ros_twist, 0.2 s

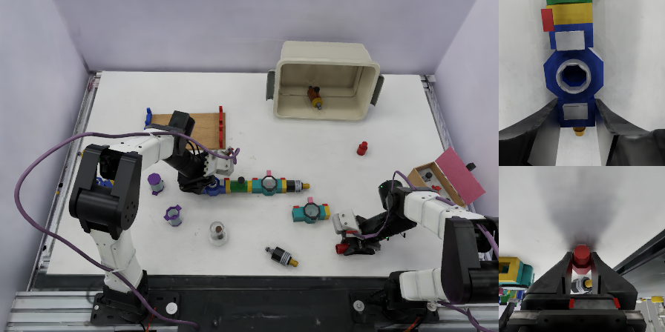R 146 -209 20, -11 70 -71, -99 -14 1, 25. L 323 170 26, 0 -49 -87, -100 -2 1, 30. Camera -184 49 954, 52 -1 -85, -1 -100 1

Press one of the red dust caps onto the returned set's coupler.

right_twist: {linear: {x: 0.003, y: 0.001, z: 0.062}, angular: {x: 0.00, y: 0.01, z: 0.01}}
right_gripper: {position: 0.000}
left_twist: {linear: {x: 0.000, y: 0.000, z: 0.000}, angular: {x: 0.00, y: 0.00, z: 0.00}}
left_gripper: {position: 0.000}
